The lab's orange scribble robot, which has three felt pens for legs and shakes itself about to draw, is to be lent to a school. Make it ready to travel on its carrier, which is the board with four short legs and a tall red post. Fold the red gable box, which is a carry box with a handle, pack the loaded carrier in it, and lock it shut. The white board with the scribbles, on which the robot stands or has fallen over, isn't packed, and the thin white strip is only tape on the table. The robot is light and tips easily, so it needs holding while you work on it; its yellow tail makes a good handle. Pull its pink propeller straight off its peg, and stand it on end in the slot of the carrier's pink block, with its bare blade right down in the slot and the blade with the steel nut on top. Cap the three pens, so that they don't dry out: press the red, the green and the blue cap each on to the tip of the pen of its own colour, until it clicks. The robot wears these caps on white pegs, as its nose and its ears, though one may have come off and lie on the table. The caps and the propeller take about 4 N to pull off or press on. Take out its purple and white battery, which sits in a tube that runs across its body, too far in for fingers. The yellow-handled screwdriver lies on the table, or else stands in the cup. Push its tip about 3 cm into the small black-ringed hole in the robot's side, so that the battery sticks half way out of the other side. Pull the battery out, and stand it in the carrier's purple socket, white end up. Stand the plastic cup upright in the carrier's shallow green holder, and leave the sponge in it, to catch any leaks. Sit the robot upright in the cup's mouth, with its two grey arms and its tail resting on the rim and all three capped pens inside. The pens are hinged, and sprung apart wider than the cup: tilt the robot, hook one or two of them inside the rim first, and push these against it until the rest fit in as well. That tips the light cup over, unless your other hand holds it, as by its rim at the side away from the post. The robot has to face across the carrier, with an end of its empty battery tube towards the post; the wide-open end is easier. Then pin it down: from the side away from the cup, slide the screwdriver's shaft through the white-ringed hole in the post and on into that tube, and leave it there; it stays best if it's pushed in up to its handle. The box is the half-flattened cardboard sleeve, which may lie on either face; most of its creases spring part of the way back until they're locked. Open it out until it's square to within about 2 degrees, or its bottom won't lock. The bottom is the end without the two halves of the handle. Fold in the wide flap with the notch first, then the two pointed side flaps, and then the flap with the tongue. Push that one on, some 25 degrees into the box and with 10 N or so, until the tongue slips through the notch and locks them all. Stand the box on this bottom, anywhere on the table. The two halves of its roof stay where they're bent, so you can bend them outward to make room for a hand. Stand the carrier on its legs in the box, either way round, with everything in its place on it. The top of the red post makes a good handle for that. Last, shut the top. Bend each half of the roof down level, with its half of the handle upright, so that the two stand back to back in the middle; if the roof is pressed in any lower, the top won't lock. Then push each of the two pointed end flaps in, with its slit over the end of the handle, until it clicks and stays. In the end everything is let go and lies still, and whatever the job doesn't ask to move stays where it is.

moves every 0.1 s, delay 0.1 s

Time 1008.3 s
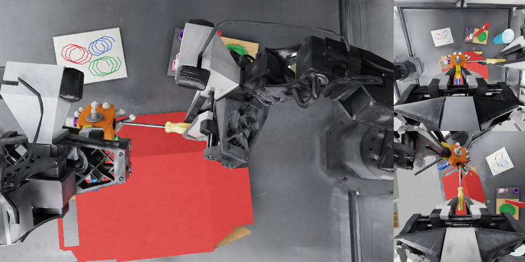C585 R505643262442577475516541590017 L471639260511593534599491493012

R495538517507518496490 L480515488507513516490
R497528512505512497490 L485510493505510511490
R496530513505512496490 L488507496505511510490
R495535516506516495490 L489506498505515511490
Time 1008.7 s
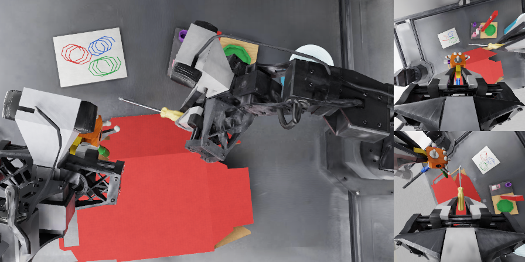C585 R503653267440580492535535587017 L467643257502592539598506480012

R493541518507517494490 L491505498505518511490
R494541518507517494490 L493504499505519511490
R494540519507516495490 L495502500504520510490
R495538519507516495490 L497501501504520509490
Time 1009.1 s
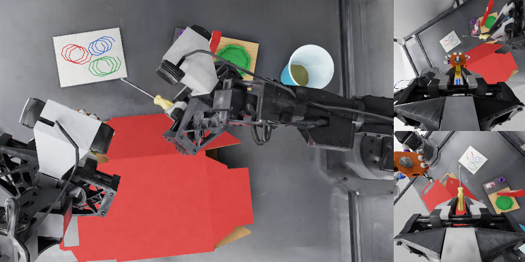C585 R499664272445583509556529578017 L465644257501590543590519460012

R495537518507516495490 L499499502504521508490
R496536517507515494490 L500499503504521508490
R496536518507515494490 L501498502503521508490
R495534519508515495490 L501498503503520508490
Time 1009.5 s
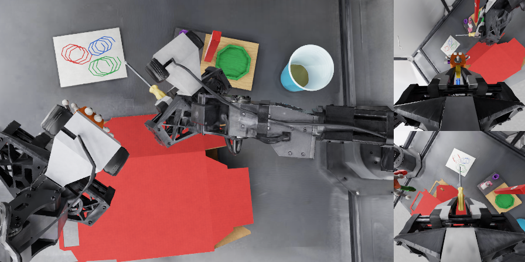C585 R496677278453585525573521565017 L466643258504589546574528439012

R493531520508516495490 L502498503504520507490
R492530520508516495490 L502497503504520507490
R493531520508516495490 L501498502504520508490
R493532521508517495490 L499499502504519508490
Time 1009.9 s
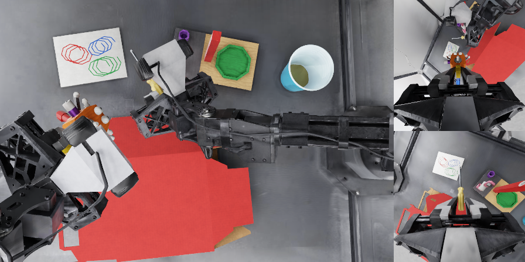C585 R493690284464585539586513549017 L467641259509588548553536423012

R493530520508517495490 L498501500504517508490
R493525518508515496490 L497501499503514507490
R495520516507513496490 L497503498503512506490
R498509512505507498490 L496503498502507504490
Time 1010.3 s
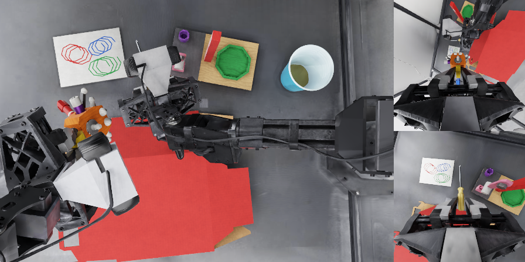C585 R489701289478583551595506531017 L467640259512587549534543416012

R499506510504506498490 L496504497502505504490
R499505510504506499490 L495504497502504504490
R500506510504507498490 L495505497502504504490
R500504509504506498490 L495504497501504504490
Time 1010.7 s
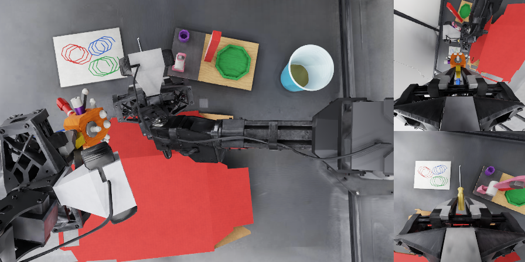C585 R488706291484582555597504523017 L467641259512586549527545415012

R500503509504505498490 L496504498501503503490
R500501508504504499490 L496504498501503503490
R500501508504504499490 L496504497501503503490
R501501508503504499490 L495504497501503503490
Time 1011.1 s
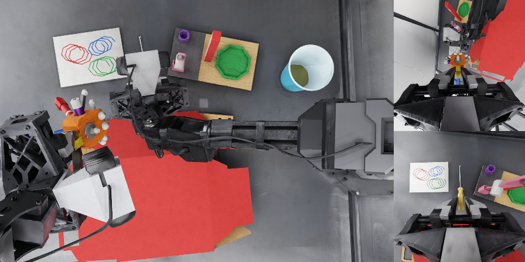C585 R487709293489581557598501517017 L466641258511586550523546414012

R501498507503503499490 L496504497501503503490
R501496507503502500490 L496503498501502503490
R502494506 L497503499
R502493505 L497503499
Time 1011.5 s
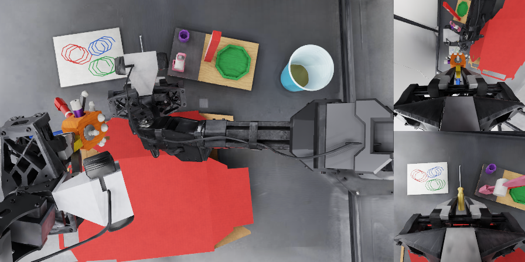C585 R486711294491581558599501515017 L466641258511586550521547414012

R503493505 L498503499
R503494505 L498503499
R503494505 L498503499
R503494505 L498504499
R503494505 L498503499
R503493505 L499502499
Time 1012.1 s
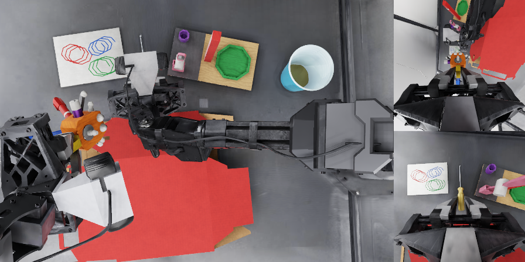C585 R486711294491581559599501514017 L465641258511586550520547414012

R503494504
R502494504
R502494504
R503495504
R503495504
R502494504
R502494504
R503495504
R503495504
R503495504
R502494504
R502494504
R502494503
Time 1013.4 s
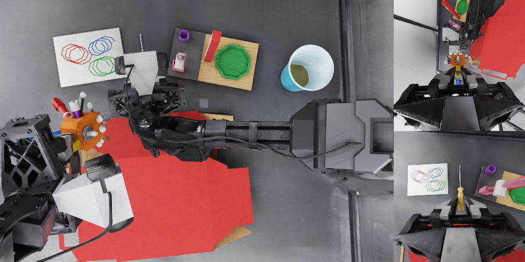C585 R486711294491580559599501515017 L465642258510586550519548414012

R502495503
R502495503
R502495503
R502502503
R502510503
R503516502
R504518502
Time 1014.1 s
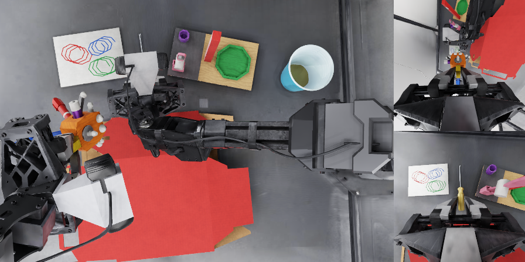C585 R486712294490580560599502514017 L465642258510586550519548414012

R504515502
R505513502
R505508502
R505504502
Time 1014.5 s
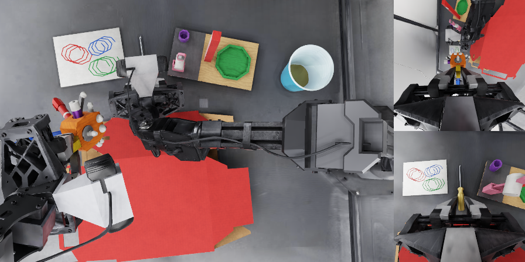C585 R486717294490580560599502514017 L465642258510586550519548414012

R505502502500500498514
R505502502500500498513
R504502502500500498510
R505503503
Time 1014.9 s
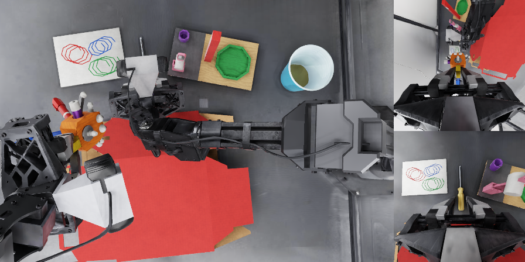C585 R486717294490580559599502514029 L465642258510586550519548414012

R504502503
R504501503
R505489498
R505476492
R501465494498503502500 L502501501501500500490
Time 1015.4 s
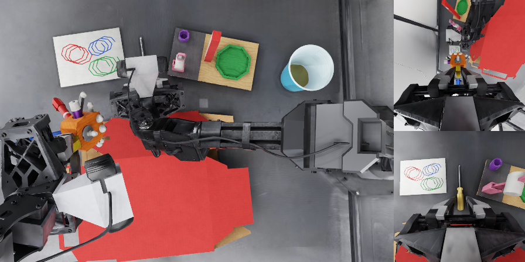C585 R486717294491580559599501514029 L465642258510586550519548414012

R497457498496505506500 L503502501502500500490
R493454509493510510500 L505504502505501502490
R491453518491513513500 L508506502506502503490
R494464518493511510500 L507506501505502503490
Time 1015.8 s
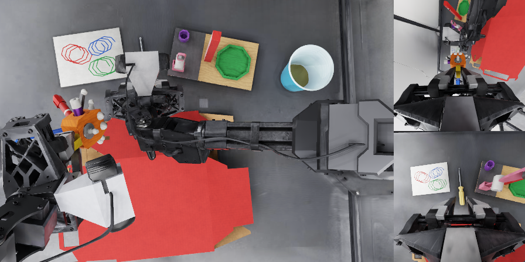C585 R485707292491583554600506507029 L466642259510584553519550416012

R495463519493510510500 L507506502505502503490
R495459518492510511500 L509507502506502503490
R495463513494507509500 L508506500505502502490
R498460515494506509500 L508506501505502502490
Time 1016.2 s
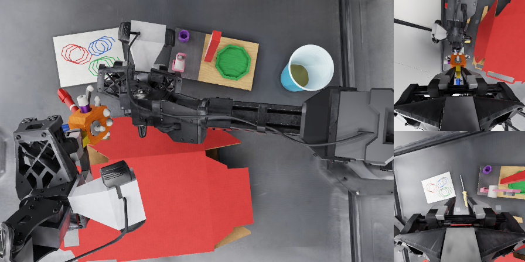C585 R483697298489587547598517493029 L468643260509581557516556418012

R499455515493506510500 L509507502506502503490
R499451515493507511500 L509508503507502504490
R502450514493506511500 L510508502507502504490
R504449513493504510500 L511508502508503504490
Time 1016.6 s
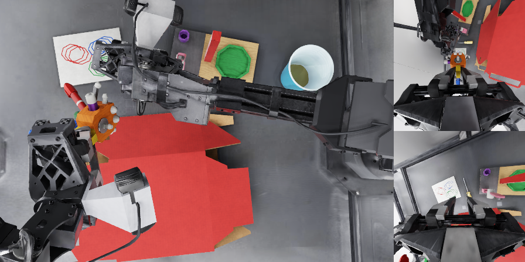C585 R482686301484590541595525483029 L470645261508578562513561422012

R505447511493503510500 L511508503508503504490
R508446508494501510500 L512508503508503503490
R511446505494499509500 L512509504509503504490
R512446505495499509500 L513509503510503504490
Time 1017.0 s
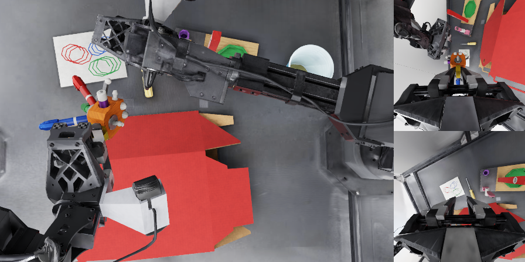C585 R484672304477592533592531478029 L474647262506572569507568427012

R516449501495497507500 L513509504510503505490
R519450497495495506500 L514510504511503505490
R520452494495494506500 L515510505512503505490
R524456489495491504500 L517510505513504505490
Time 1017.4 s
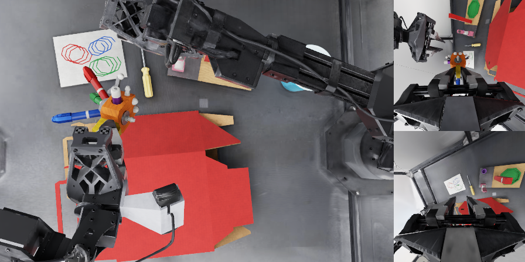C585 R489658303470592525591536480029 L478650264505564577501577436012

R526460485495489502500 L518511506514505506490
R525467485495489501500 L516510506513504505490
R525476480493487499500 L518511507514505506490
R526483476491485497500 L520511507516505507490
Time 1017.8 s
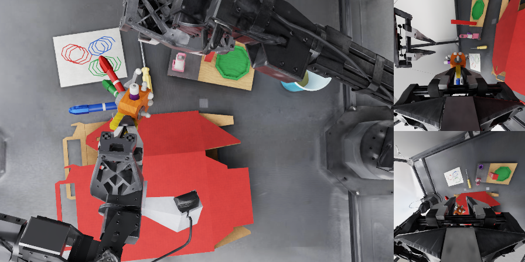C585 R496646297465593515593536490029 L484654266505552585492585448012

R520490482493489498500 L514508505512503505490
R516497482491490497500 L513508505511503504490
R514501481489489496500 L514507506512503504490
R511501485491491497500 L512506505510503503490
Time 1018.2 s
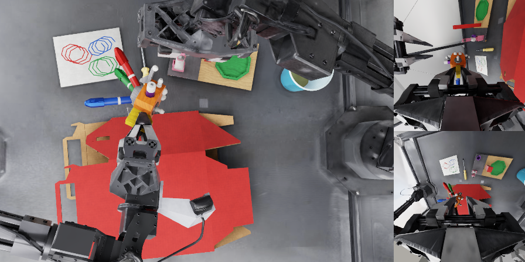C585 R501643291467594502594533499029 L489657268506541591485590460012

R507503487490492497500 L511505505509502503490
R505504487489493497500 L510504506508502503490
R503505489490493498500 L509505505508502503490
R501504493492495499500 L507502505506501501490
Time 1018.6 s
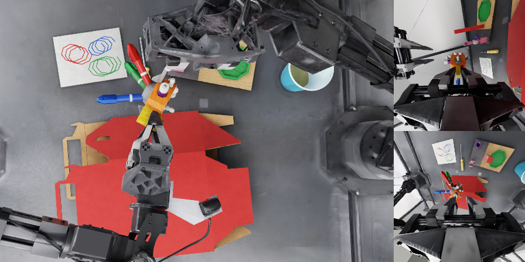C585 R504644285472595486595529506029 L494660269509531595479593472012

R499504495493496499500 L506502506505501501490
R498505494492496498500 L506502506505501501490
R497505494491496498500 L505502506506500502490
R497505495491496499500 L505502506506500502490
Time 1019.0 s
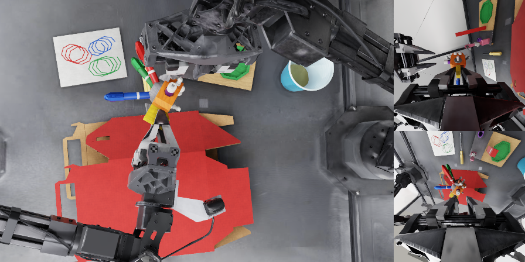C585 R504645282475594477596528509029 L496661270510526596476594477012

R497504495491496499500 L505501506505500501490
R498502498494497500500 L503499505504500500490
R499501500497498500500 L501498504
L500498503
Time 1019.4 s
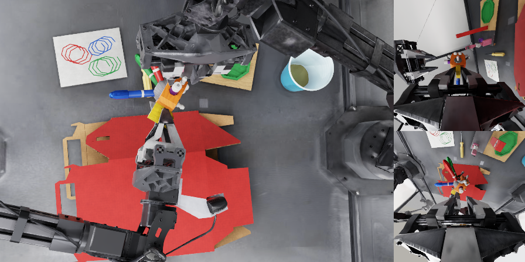C585 R503646280477592468596527510029 L498662271511521597474595482012

L499498503
L499498503
L499498503
L499499503
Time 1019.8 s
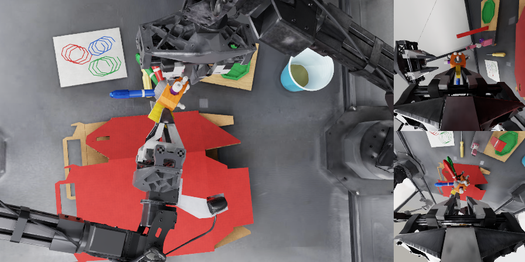C585 R503646280478592468596527510029 L498662271511521597474595483012

L499500502
hold
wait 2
R499507501500500501500
R497513501500501502500
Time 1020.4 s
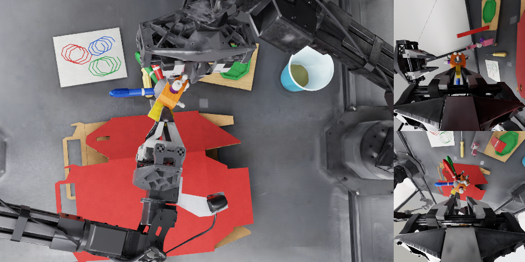C585 R503647280477592467596527511029 L498662272511520597474595483012

R498514500
R500511498500500502500
R501509497
R501506496
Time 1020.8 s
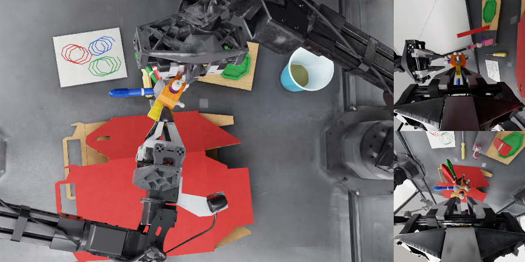C585 R502652281476591467595529510029 L498662272511520597474595483012

R501503496
R502502496
R501502495
R501504494
